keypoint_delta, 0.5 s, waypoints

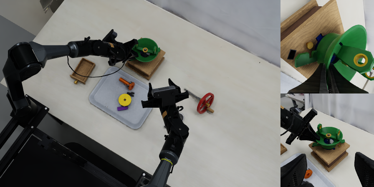R 73 1043 372, -20 41 89, 98 0 22, 65. L -24 1179 553, 66 72 20, 67 -69 28, 4. Camera 1307, 0 95 31, 100 0 0

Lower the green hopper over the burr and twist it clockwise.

R500500500495500499504500501 L500511501497504499503498501
